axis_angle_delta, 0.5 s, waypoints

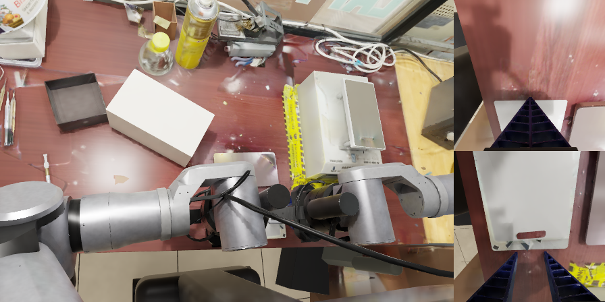R 178 -148 12, 0 5 -100, 100 -3 0, 41. L 182 43 12, 0 -5 -100, 100 -2 0, 0. Camera 146 211 717, 26 -28 -93, -7 -96 27

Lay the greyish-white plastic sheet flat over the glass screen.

right position: -0.1 0.5 0.0; rotation: 0.76 0.44 0.48 0.5; gripper: 4.1
